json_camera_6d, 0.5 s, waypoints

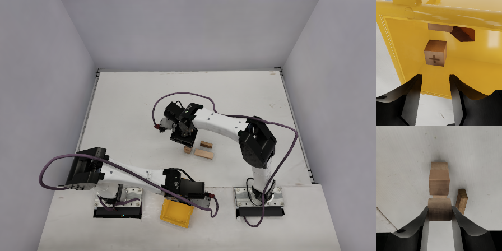R 9 79 942, -16 43 89, 26 -85 46, 29. L -48 262 868, 15 31 94, -27 93 -26, 40. Camera 964, -1 -48 -88
{"right": {"position": [0.009, 0.079, 0.942], "rotation": [-0.952, -0.306, -0.020, 0.263, -0.850, 0.456], "gripper": 0.029}, "left": {"position": [-0.048, 0.262, 0.868], "rotation": [0.951, 0.214, -0.221, -0.270, 0.926, -0.263], "gripper": 0.040}}

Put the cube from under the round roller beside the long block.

{"right": {"position": [-0.001, 0.076, 0.938], "rotation": [-0.942, -0.334, -0.005, 0.296, -0.842, 0.451], "gripper": 0.015}, "left": {"position": [-0.043, 0.266, 0.876], "rotation": [0.949, 0.197, -0.247, -0.258, 0.935, -0.243], "gripper": 0.039}}
